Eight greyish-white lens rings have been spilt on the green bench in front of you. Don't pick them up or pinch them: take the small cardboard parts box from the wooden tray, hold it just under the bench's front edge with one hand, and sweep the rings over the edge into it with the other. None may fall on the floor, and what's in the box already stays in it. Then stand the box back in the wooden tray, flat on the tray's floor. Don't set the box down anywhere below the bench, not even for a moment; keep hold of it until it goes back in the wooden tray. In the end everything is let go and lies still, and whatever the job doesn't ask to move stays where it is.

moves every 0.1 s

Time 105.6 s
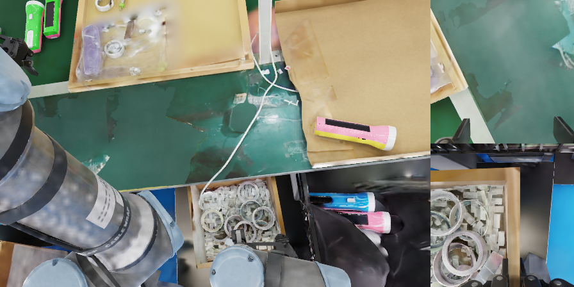C565 R488708271498599516512516402012 L367664362500600500466500406087

R504499480
R504499480
R505499479
R505499478
R505499477
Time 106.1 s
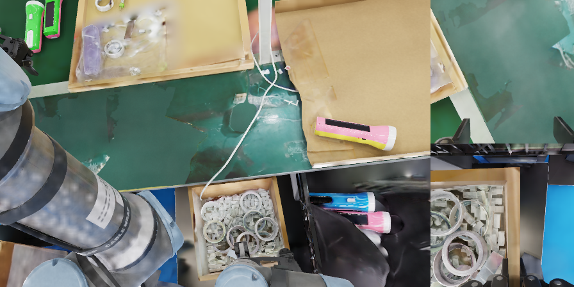C565 R490708264498599516512517402012 L367664362500600500466500406087

R506495478
R506492480
R512469485
R518447490
R523427495
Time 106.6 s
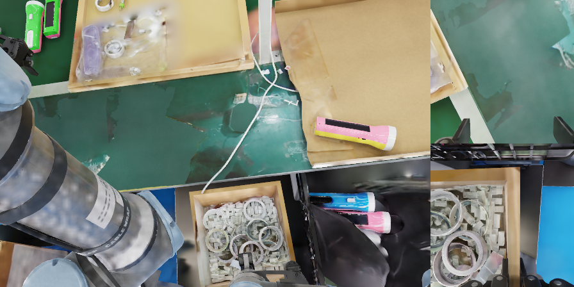C565 R492701259498599516512517402012 L367664362500600500466500406087

R526414499
R521431500
R517443503
R514455506
R510467511
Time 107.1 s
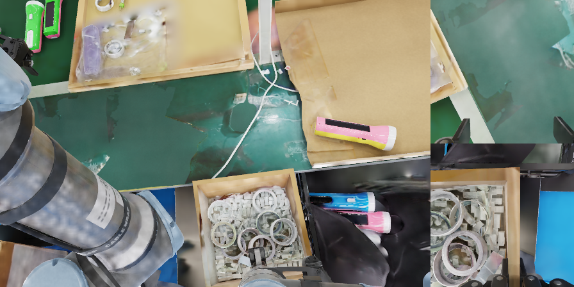C565 R498682259498599516512517402012 L367664362500600500466500406087

R506475515
R504482518
R502488521
R500492522
R499496523
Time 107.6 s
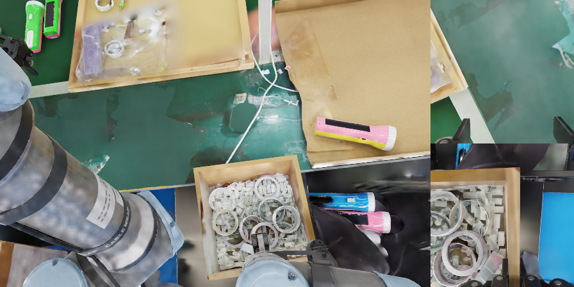C565 R500677264498599517512517402012 L367664362500600500466500406087

R498498524499499500490
R498499525
R498499525
R498499525
R498499525500499500490
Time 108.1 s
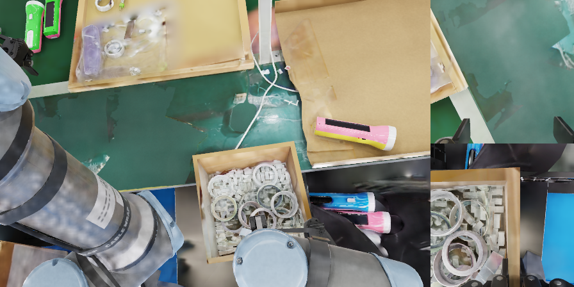C565 R499676272498599516513516402012 L367664362500600500466500406087

R498500521
R498500521
R497500521
R497500522500499500490
R497500524
